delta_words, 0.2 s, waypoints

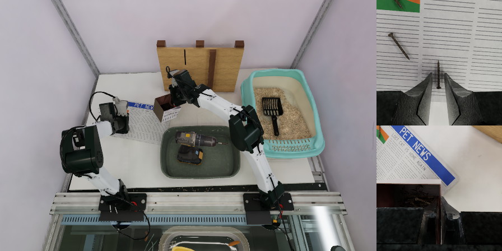R -103 829 633, -56 65 52, 80 25 55, 3. L -349 928 544, 8 78 62, 99 0 -13, 18. Camera 949, -3 86 51, 100 3 0

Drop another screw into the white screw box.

R right 0 close 3 L left 1 down 15 near 4 tipnear 2 close 18
